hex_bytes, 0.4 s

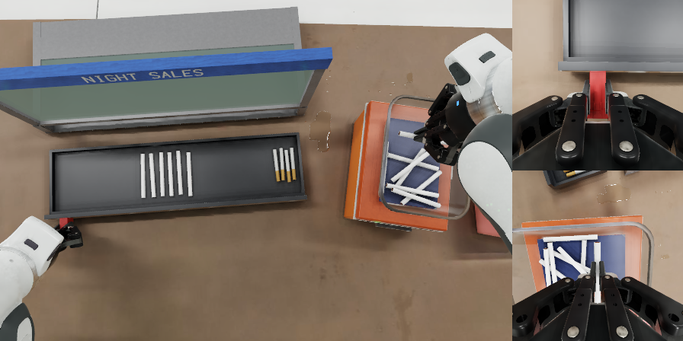R 297 644 159, -12 99 0, 20 3 98, 7. L -383 833 2, -3 94 34, 100 0 9, 18. Camera 877, 2 99 15, 100 -2 0

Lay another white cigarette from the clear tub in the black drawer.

7FE8087D17F080D806FFF800800800800800800FFF
